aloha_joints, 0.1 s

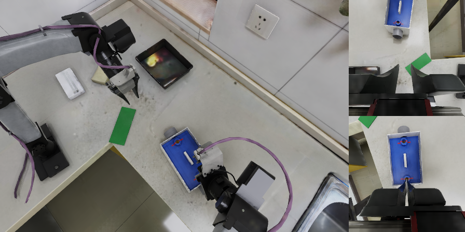R joints 14 111 93 -53 -40 -60, 388 -126 120, 8 68 -73, 99 -15 -3, 2. L joints 0 106 94 -74 47 85, 356 207 166, 4 -74 -68, -100 -5 0, 35. Camera 284 -114 725, 24 30 -92, 79 -61 0
[-0.005, 1.852, 1.642, -1.297, 0.825, 1.487, 0.40, 0.241, 1.945, 1.617, -0.923, -0.691, -1.043, 0.02]

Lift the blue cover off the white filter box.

[-0.005, 1.852, 1.642, -1.297, 0.825, 1.487, 0.40, 0.222, 2.080, 1.805, -1.165, -0.782, -1.376, 0.00]
